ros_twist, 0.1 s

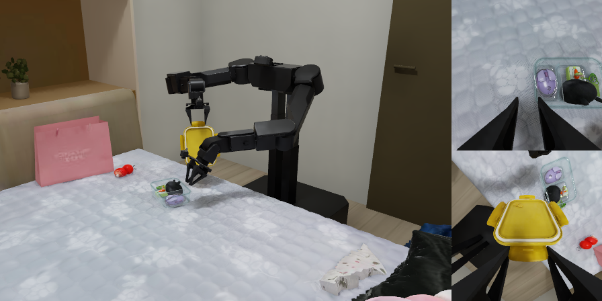R 415 -125 282, 16 20 -97, 78 -62 0, 62. L 646 57 115, 56 -20 -80, -33 -95 0, 33. Camera 1700 1211 818, -70 -63 -34, -67 74 0

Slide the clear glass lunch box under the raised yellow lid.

right_twist: {linear: {x: 0.005, y: -0.002, z: 0.000}, angular: {x: 0.00, y: 0.00, z: 0.00}}
right_gripper: {position: 0.021}
left_twist: {linear: {x: 0.000, y: 0.000, z: 0.000}, angular: {x: 0.00, y: 0.00, z: 0.00}}
left_gripper: {position: 0.032}
